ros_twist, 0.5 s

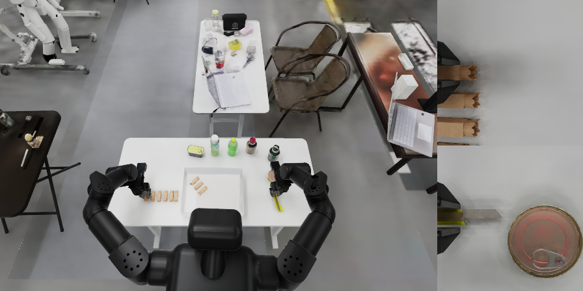R 460 -323 26, 0 -1 -100, 20 -98 1, 23. L 417 410 27, 0 0 -100, 7 -100 0, 17. Camera -91 -18 1378, 54 2 -84, 4 -100 0

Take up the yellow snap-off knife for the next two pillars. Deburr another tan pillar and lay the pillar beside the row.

right_twist: {linear: {x: 0.000, y: 0.001, z: -0.015}, angular: {x: 0.00, y: -0.02, z: 0.00}}
right_gripper: {position: 0.036}
left_twist: {linear: {x: 0.001, y: 0.000, z: -0.014}, angular: {x: -0.01, y: 0.01, z: 0.01}}
left_gripper: {position: 0.029}
